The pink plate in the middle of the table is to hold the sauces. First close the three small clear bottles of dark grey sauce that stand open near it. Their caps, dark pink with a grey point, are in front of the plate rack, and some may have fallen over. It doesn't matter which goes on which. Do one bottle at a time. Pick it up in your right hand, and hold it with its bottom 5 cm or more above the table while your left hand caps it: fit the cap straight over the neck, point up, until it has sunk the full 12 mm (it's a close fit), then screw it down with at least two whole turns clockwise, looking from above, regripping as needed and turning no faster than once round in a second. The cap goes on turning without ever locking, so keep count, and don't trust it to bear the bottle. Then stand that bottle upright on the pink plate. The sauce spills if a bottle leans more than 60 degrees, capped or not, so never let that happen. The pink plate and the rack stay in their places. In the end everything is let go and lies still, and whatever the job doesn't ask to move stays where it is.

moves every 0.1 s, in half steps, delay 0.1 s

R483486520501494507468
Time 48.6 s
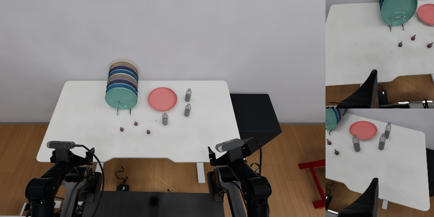C558 R558677313487560579595486526100 L412682311504567574600500495100

R465474540501486512468
R449462557501482519481
R444456563505480521500
R443454565506482523500
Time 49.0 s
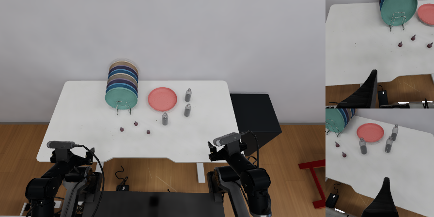C558 R553675318478561576594493533069 L412682311504567574600500495100

R442454567506484523500
R439458567503488524500 L505484521490500493460
R438460569502490526500 L511466542481500485460
R438466569502492526500 L518456564475498482461
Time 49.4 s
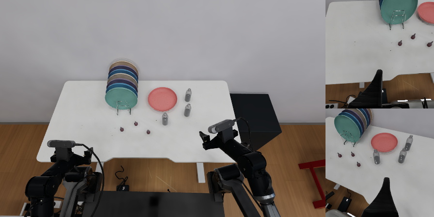C558 R543670328464558573591504542069 L412682312505571571600498495076

R436468570503492524500 L523452576479498484480
R437474571501494523500 L528462580481498485493
R437478571499498522500 L534470581481498485500
R437486571499502524500 L540480582481498485500
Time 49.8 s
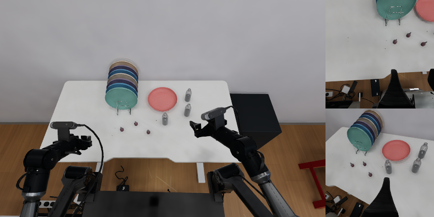C558 R533668338454554570588515546069 L415677322510580559599490497047

R436492570497502523500 L542486583482496488500
R438498569498504521500 L541496581483494493500
R438504569497506519500 L544502580483494493500
R439512567498508517500 L547510577485496494500
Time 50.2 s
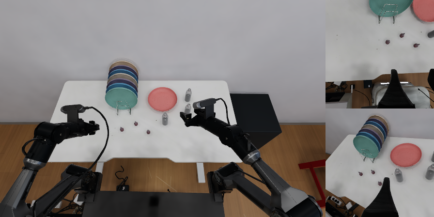C558 R523669349449552568586527544069 L422676334514587548599484500047

R440518566498510517500 L551514575485496494500
R444524563497512514500 L553520571487496495500
R445530561498512512500 L555524568486496497500
R448536556498514508500 L555530563488496498500
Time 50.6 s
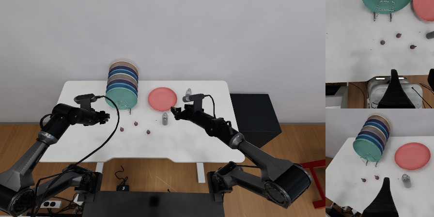C558 R514676358449553568586534539069 L429680345515592537598482504047

R449540554498514508500 L556536561488498498500
R453548550500516504500 L558538558489498499500
R458552545502516501500 L558540553489498499500
R462558541504516497500 L561544548489496499500
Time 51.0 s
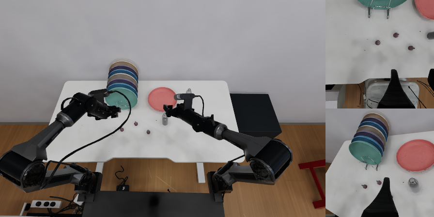C558 R506685365452554569587539531069 L438688354514595528598483507047

R464562538505516496500 L558548544490496502500
R467566532506518492500 L560550541490496502500
R472568528506518492500 L559552538492498502500
R479570523508518489500 L557556533493498501500
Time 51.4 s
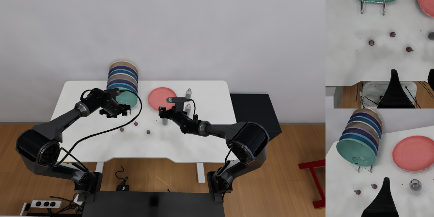C558 R501698370460556573591535523069 L446697359512597520598486510047

R483572520509516487500 L557558530493498501500
R486572513510516485500 L557560526492498502500
R490574510513516484500 L558562524492498502500
R496574503515516481500 L555564520492498502500
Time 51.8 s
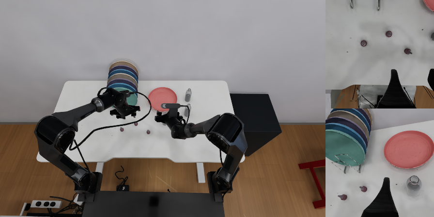C558 R499712371472557577595525516069 L455708363509599514599489512047

R500574500517514480500 L554566517492498502500
R506572494520514479500 L552566512494498503500
R509572491523512478500 L552566509494496503500
R510572490523510478500 L550568504494496503500
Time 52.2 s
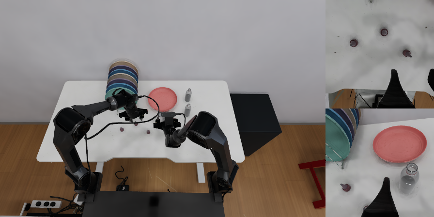C558 R500726370485554583599511511069 L462719364506600508599493513047

R512570490522508480500 L548570503494498503500
R507544495516504488500 L535546503
R503540499511502497500 L530542503499500502500
R498538504507502499500 L529538502499498502500
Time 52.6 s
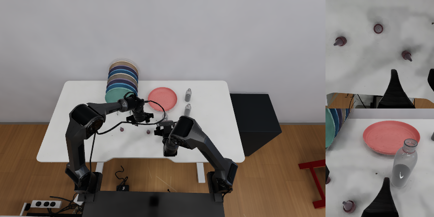C558 R502737368494548587600498508069 L468730363503600503599496515047

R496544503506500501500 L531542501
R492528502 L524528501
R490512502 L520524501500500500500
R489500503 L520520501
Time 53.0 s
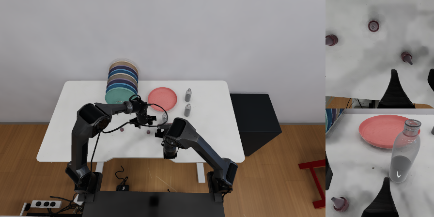C558 R503744368495547588600497507069 L470736362502600501599498516047

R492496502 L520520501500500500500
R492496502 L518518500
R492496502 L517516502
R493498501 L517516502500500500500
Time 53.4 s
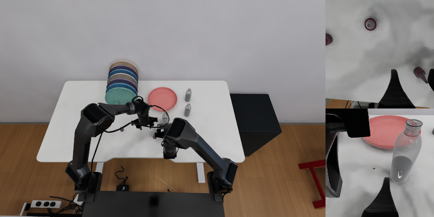C558 R503744368495546589600498507069 L472740362501600500599499516047

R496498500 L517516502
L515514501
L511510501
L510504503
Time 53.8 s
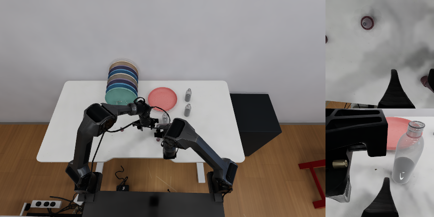C558 R502743368494545589600498508069 L473742361500600499599500516047

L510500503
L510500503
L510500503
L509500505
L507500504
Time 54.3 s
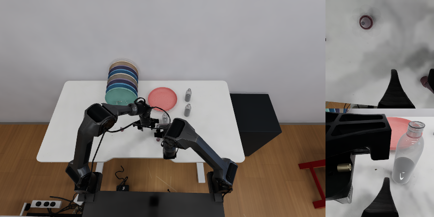C558 R502743368494545589600498508069 L474742361500600499599500516047

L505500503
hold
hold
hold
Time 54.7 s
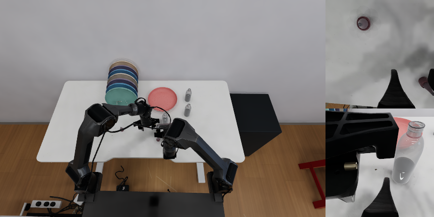C558 R502743368494545589600498508069 L474743362501600500599499516047

hold
L492500507499484502500
L484500514499468502500
L474500520498456499500
L466500521497452501500
L464500521497450501500
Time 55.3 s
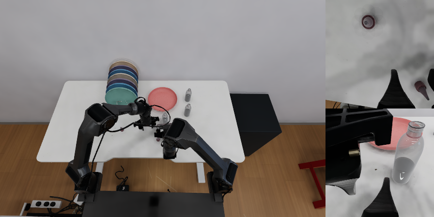C558 R502743368494545589600498508069 L473743364501600501595499530047

L466500521497448501500
L466500521498448499500
L467500519498450499500
L466500518498450499500
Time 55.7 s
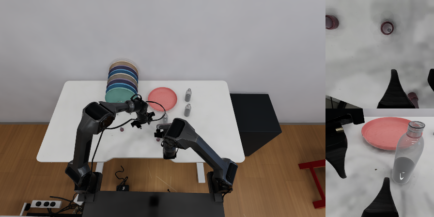C558 R502743368494545589600498508069 L469743367501600501583499555047

L466500518497450501500
L465500515497448501500
L466500516497448501500
L464500517498448499500
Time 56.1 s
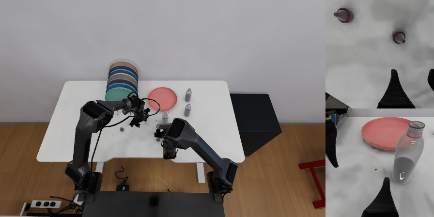C558 R502743368494545589600498508069 L464743370500600502565499576047

L464500517498450499500
L465500515497452501500
L468498513496458500500
L475498509498464499500
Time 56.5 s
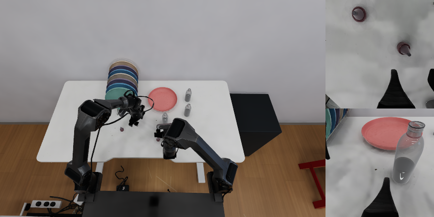C558 R502743368494545589600498508069 L460743373500600502543498590047

L480500503496478500500
L481500501496478500500
L479500500496476500500
L477500501496472500500
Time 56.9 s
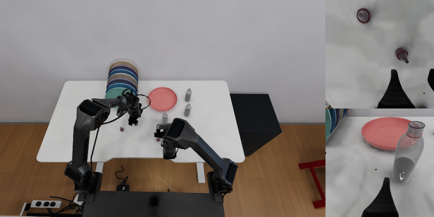C558 R502743368494545589600498508069 L458743375500600502531498595047

L478500502496474500500
L483500498496482500500
L488500496496488500500
L492500494496494500500
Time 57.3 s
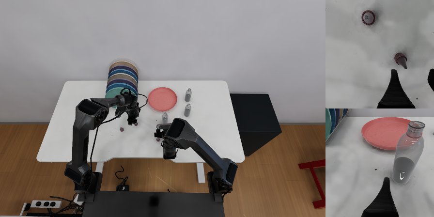C558 R502743368494545589600498508069 L455743376500600503521498598047

L494500494496496500500
L494500494496496500500
L494500494
L495500493
L497500494
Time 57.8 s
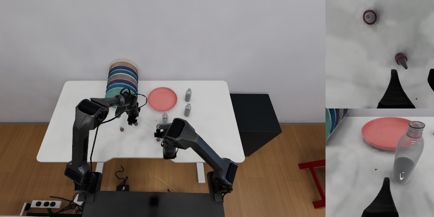C558 R502743368494545589600498508069 L455743376500600502519498598047

L497500496
hold
hold
hold
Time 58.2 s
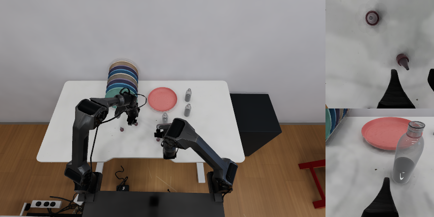C558 R502743368494545589600498508069 L455743376500600501518499598047

hold
R496508520 L500520500
R494514537 L501538498
R492516541 L501542498
R495516540 L502542501
R496516534 L501536503
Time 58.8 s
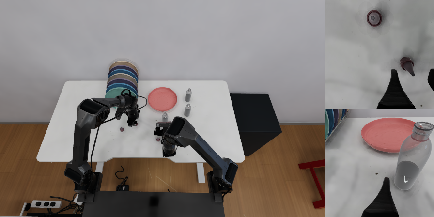C558 R501745373493544589600499508069 L455747375499600499518501598047

R495514531 L501532503
R495512527 L500528500
R496510520 L500524500
R497510519 L499522502
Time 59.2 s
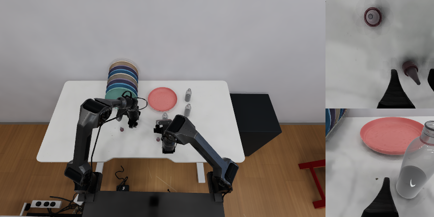C558 R501747377493545589600499508069 L455751375500600499518501598047

R499510520 L499524502
R498510521 L500524500
R497508519 L499520502
R498506512 L499512502
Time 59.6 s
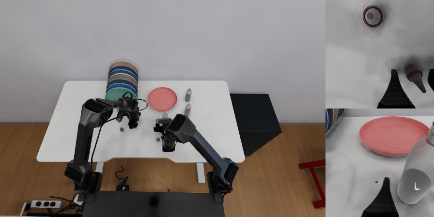C558 R500748379493545589600499508069 L455754375500600499518501598047

R498504508 L499508502
R499502506 L499506502
R497502505 L499506502
R499502506 L499506502
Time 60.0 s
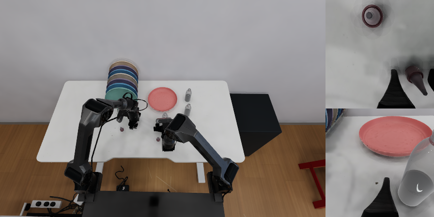C558 R500748380493545589600499508069 L455755375500600499518501598047

R498502504 L500506500
L498504499
hold
hold
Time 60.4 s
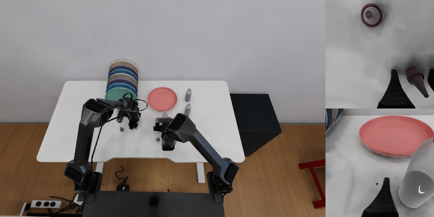C558 R500749380493545589600499508069 L455755375500600500518500598047

hold
R500500500502500501460 L500500500500500500460
R500500500502500501460 L500500500500500500460
R500500500502500501460 L500500500500500500468
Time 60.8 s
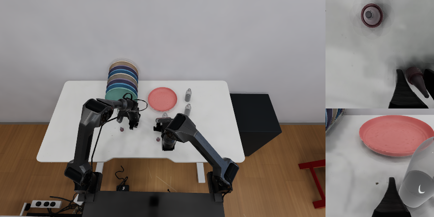C558 R500749380493546589600499508046 L455756375500600500518500598027

R499496502502500501463 L500500500500500500480
R499496502502500501463 L500500500500500500480
R500496500502500501463 L500500500500500500480
R502480501 L500470500
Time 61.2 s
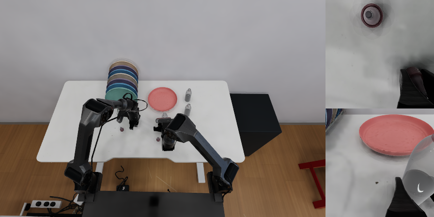C558 R500749380493546589600498509038 L455755375500600500518500598021

R502462501 L500442500
R500448500 L505418498
R497442496500498500490 L511406497503502499490
R492446489498494499490 L524408490504502497490
R487452482496492498490 L536410487506504494490
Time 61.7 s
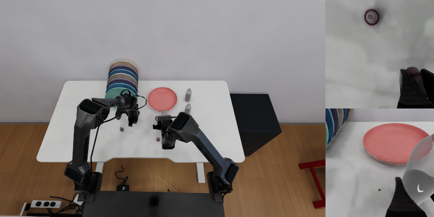C558 R499742381491544589600499510038 L455744376501600502517498598021

R476464473499488497490 L544414481506506492490
R468470467499484497490 L548416478507508490490
R463478462499482497490 L551420473507508490490
R461482463498480499490 L553420469506506489490
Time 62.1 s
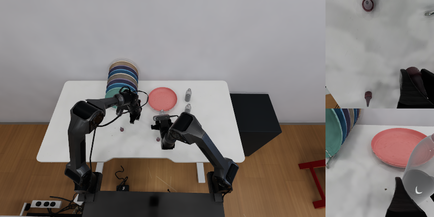C558 R495737378486544589599499516038 L461731375505600508521492597021

R456484463498478499490 L550420465506506489490
R456486463498478499490 L547420462505506487490
R456486463498478499490 L546420461505508487490
R458486464498480499490 L542426459505508487490
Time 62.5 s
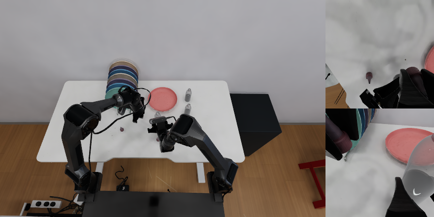C558 R489735373477545586597499526038 L469719371511599512524485596021

R469488472498486499490 L531446467503506490490
R475488475499486497490 L526452468502504492490
R478488477499488497490 L522458471501504494490
R477488479501488498490 L520458470499504493490
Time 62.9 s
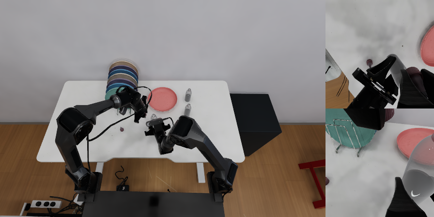C558 R484734369471545584594499533038 L473711367516598515526481595021

R479490480500490500490 L519462472499504493490
R486492484500492500490 L515470476498502495490
R485490485500492500490 L514482478500504496490
R485490485498492499490 L513490480
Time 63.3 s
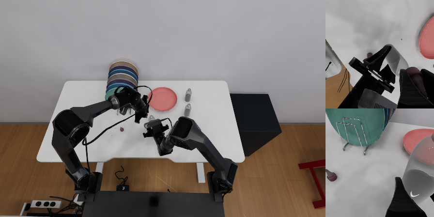C558 R481734367467545583593499538038 L475707365519597516527479594021

R484490483498490499490 L513494480500504496490
R483490482498490499490 L515494481501502494490
R483490482500490500490 L517492484502502492490
R484490483500492500490 L518490487502502492490
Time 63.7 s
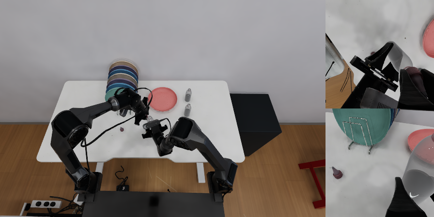C558 R479733365464546581591499541038 L476708362519597515528480594021

R489490487500494500490 L516488491502502492490
R494490490 L513488493503502495490
R497490494 L512488495
R497492494 L512488495
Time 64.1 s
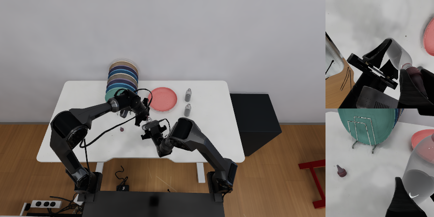C558 R477733364462545581590499543038 L476708361520597515528479594021

R497492494 L511488497
R498492495 L508490498
R498494495 L505494498
R500498496 L504496500
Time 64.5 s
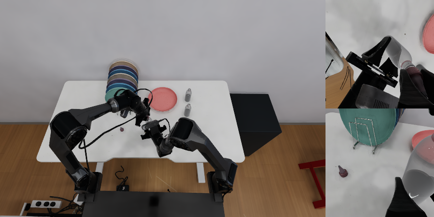C558 R477732364462545580590499543038 L477707361521596516529478593021

hold
hold
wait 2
L496506495
L490514493500500496490
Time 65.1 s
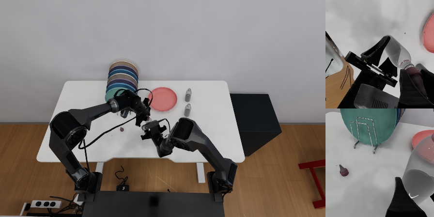C558 R477732363461546580590499544038 L478706361522596516528478593021

L490522493
L493526496
L498522504
L500518509
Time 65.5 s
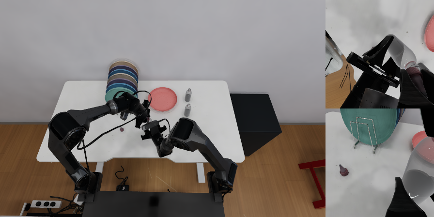C558 R477732363461546580590499544038 L478708359524596517528477593021

L500518509
L502518508
R499496502 L506514510
R496494503 L508512511
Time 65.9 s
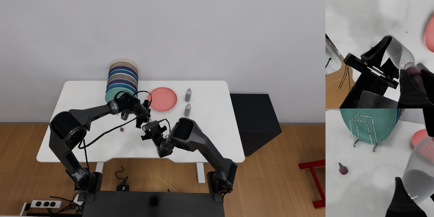C558 R478733363462547580590499544038 L478709360525595517527477593021

R495494504 L508512511
R495492504 L507512508
R493492501 L503514506493500512490
R491492500 L501514503487500520490
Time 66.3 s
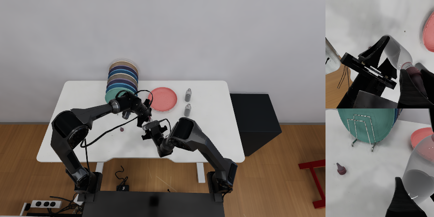C558 R478733363463547580590499543038 L479710361524596517527477593021

R491492500 L498514499483500527490
R491494500 L496514498482502529490
R491494500 L495518497482502529490
R491494500 L493520496483502527490
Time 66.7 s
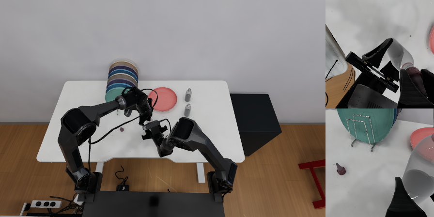C558 R479733364463547580591499543038 L480710362513599509529488595021

R494494499 L493522496486500522490
R494494499 L493522496489500517490
R496496500 L493522496493500512490
R497496501 L495522497495502509490
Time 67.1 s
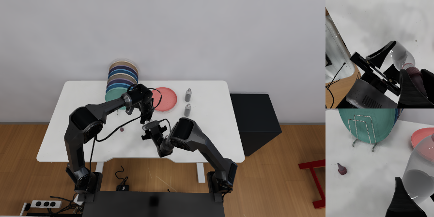C558 R478733363462547580590499543038 L479710361504600502530497595021

R498496504 L496522500496502507490
R499496502 L497522501497502505490
L500516500
R505506498 L500508500
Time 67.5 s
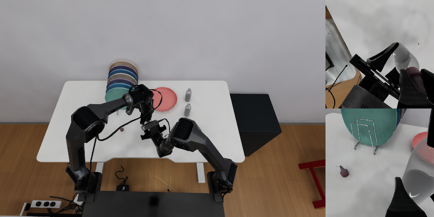C558 R477732364461545581590499544038 L478711361501600501530499595021

R505506498 L502508501
R504504500 L502506501
R504502500 L502504501
R504500502
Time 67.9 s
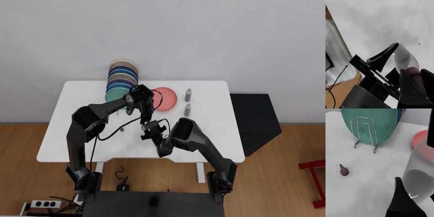C558 R477733363461546580590499544038 L478712361500600501530499595021

R504500502
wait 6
L500502500502546501490
L500502500502594501490
L500502500504630502490
L498502499503644504490
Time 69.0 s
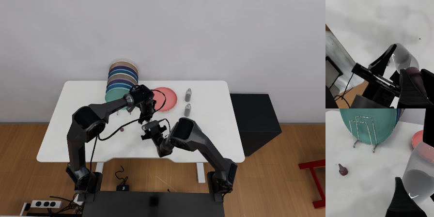C558 R477733363462546580590499544038 L478712361501600501556499583021

L498500499503646504490
L496500498503646504490
L496500498503646504490
L496500498501646503490
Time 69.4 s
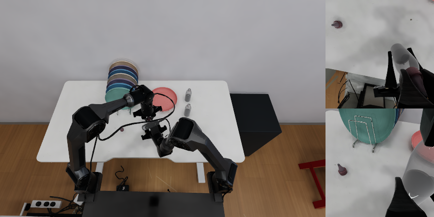C558 R478733364462547580590499543038 L478712362501600500599499516021

R496498498 L496500498501648503490
R496498498 L496500498502648501490
L495500497504646502490
L494500499504646502490
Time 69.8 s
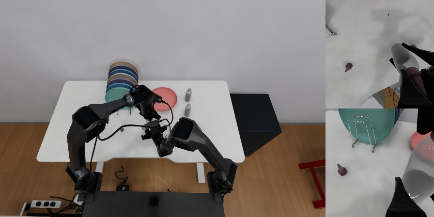C558 R478733364462547580590499543038 L478713362500600500579500438021

L495500497501644503490
L496500498501646503490
L496500498501646503490
L496500500501646503490
